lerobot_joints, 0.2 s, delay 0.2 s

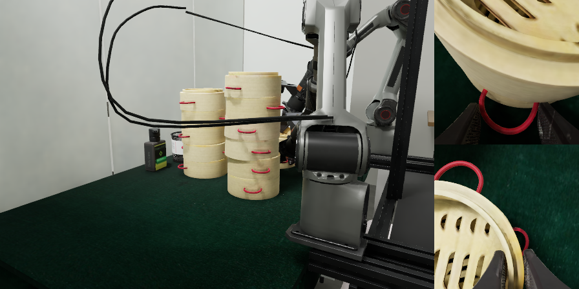R joints 23 79 -32 -27 21 26, 285 -224 111, 50 5 -86, 31 -94 13, 14. L joints -71 122 -56 -59 -26 36, 226 -108 32, 57 -45 -69, -64 -77 -2, 42. Camera -106 773 289, 53 -82 -22, -84 -54 0
{"right_j1.pos": 23.1, "right_j2.pos": 79.0, "right_j3.pos": -32.0, "right_j4.pos": -27.4, "right_j5.pos": 20.8, "right_j6.pos": 25.5, "right_grip.pos": 14, "left_j1.pos": -70.9, "left_j2.pos": 121.7, "left_j3.pos": -56.4, "left_j4.pos": -59.3, "left_j5.pos": -25.6, "left_j6.pos": 35.8, "left_grip.pos": 42}

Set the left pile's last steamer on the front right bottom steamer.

{"right_j1.pos": 17.9, "right_j2.pos": 82.9, "right_j3.pos": -35.8, "right_j4.pos": -14.9, "right_j5.pos": 21.3, "right_j6.pos": 10.4, "right_grip.pos": 0, "left_j1.pos": -70.8, "left_j2.pos": 121.6, "left_j3.pos": -56.3, "left_j4.pos": -59.0, "left_j5.pos": -25.7, "left_j6.pos": 35.4, "left_grip.pos": 0}
